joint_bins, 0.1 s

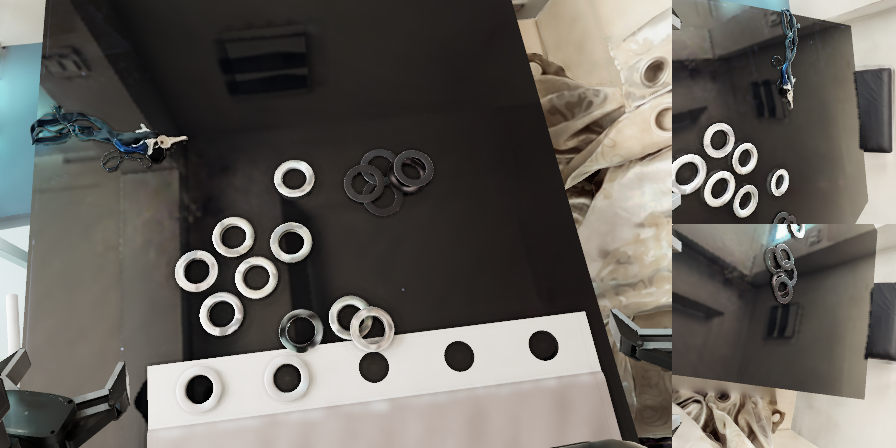R joints 88 -42 -47 -151 -55 16 -4, 248 -328 197, 75 22 -62, 27 -96 -2, 106. L joints 90 43 48 -151 54 12 7, 257 330 202, 79 -20 -58, -24 -97 0, 106. Camera 152 52 843, 33 -4 -94, -12 -99 0

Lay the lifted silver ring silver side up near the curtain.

done
